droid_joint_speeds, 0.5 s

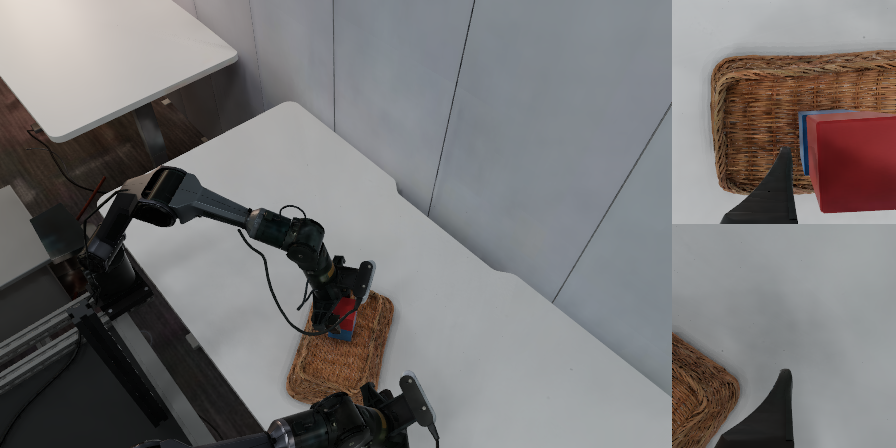R joints -18 48 -24 -6 35 6, 200 -379 193, 51 -19 -84, -34 -94 1, 76. L joints -55 126 -103 0 55 2, 291 -111 152, 16 -24 -96, -84 -55 -1, 77. Camera -86 -516 1121, 42 47 -78, 74 -67 0

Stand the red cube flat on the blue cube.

[0.00, 0.00, 0.00, 0.00, 0.00, 0.00, 0.22, 0.00, -0.58, 0.55, -0.01, -0.33, -0.01, 0.22]
